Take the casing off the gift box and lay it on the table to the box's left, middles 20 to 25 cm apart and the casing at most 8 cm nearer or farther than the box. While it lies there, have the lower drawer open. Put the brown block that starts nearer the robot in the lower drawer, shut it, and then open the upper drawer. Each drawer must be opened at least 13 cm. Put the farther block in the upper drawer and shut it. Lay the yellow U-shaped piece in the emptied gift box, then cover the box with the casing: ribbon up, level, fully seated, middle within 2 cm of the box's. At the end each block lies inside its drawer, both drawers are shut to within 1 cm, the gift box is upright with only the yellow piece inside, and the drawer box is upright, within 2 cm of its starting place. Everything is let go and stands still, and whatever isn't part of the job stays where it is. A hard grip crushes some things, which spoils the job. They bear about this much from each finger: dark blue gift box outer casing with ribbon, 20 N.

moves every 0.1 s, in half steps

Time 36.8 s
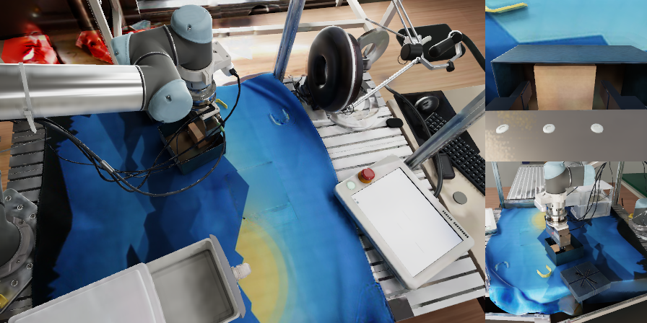C563 R484692372500600500445500583068

R498510498500500500471
R498504498500500500482
R498502498500500500490
R498502498500500500490
R498502498500500500490
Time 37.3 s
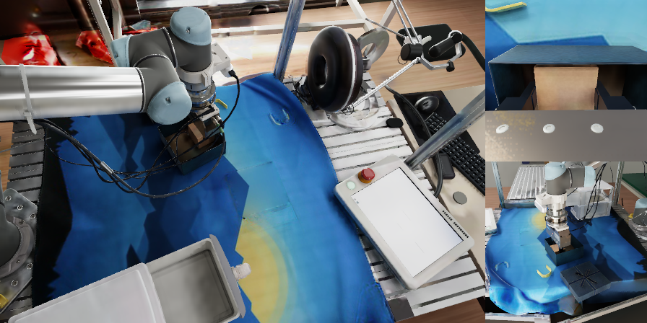C563 R484693372500600500445500583056

hold
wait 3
R496484498
R494466495
R496442496
R500432498
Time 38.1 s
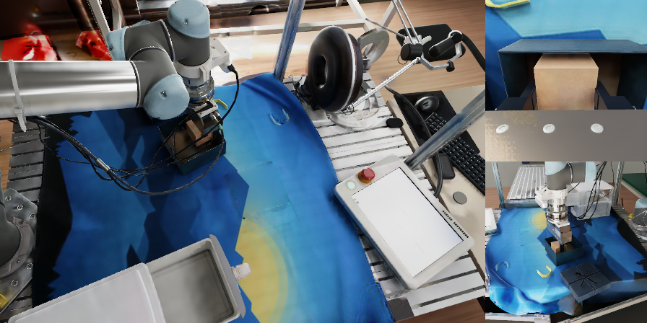C563 R483687371500600500445500583056

R502408496
R503390492
R507396460500502500490
R508416430
R511436390500506500490
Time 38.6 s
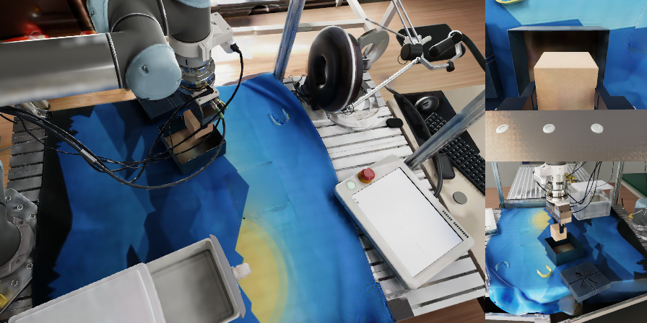C563 R484667363500600500446500584056

R513438373
R514444361500506500490
R512448360500506500490
R512448360500508500490
R514444359500506500490
